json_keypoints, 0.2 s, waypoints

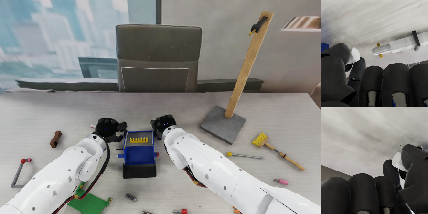R 582 -15 21, 16 35 -92, -98 0 -17, 12, tips -11 -135 189, -5 -153 187, -19 -117 104, -8 -115 99, 5 -116 88. L 576 133 22, 25 -49 -83, 97 10 23, 13, tips -12 145 196, -9 161 188, -13 122 113, 1 121 103, 13 122 90. Camera 90 -16 695, 69 -1 -73, -2 -100 0
{"right": {"points": [562.6, -56.2, 131.5, 598.0, -14.5, 23.5, 566.4, -14.5, 17.9], "thumb": [-10.9, -135.2, 189.3], "index": [-4.7, -153.5, 186.7], "middle": [-19.1, -117.4, 104.4], "ring": [-8.5, -115.4, 98.6], "little": [4.8, -116.2, 87.9]}, "left": {"points": [546.4, 192.0, 122.2, 592.2, 134.7, 25.9, 560.2, 131.4, 18.3], "thumb": [-11.6, 144.6, 196.1], "index": [-9.3, 160.7, 188.5], "middle": [-13.0, 121.9, 113.4], "ring": [1.2, 121.1, 102.7], "little": [13.2, 122.0, 90.4]}}

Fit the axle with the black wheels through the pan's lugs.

{"right": {"points": [563.0, -59.5, 132.4, 606.5, -17.8, 25.9, 559.3, -17.7, 17.4], "thumb": [-15.0, -132.1, 191.3], "index": [-7.0, -158.4, 190.0], "ring": [-8.5, -115.4, 98.5]}, "left": {"points": [545.5, 193.9, 122.1, 598.3, 137.3, 27.4, 552.2, 132.5, 16.5], "thumb": [-15.7, 141.3, 198.0], "index": [-11.3, 163.8, 190.5]}}
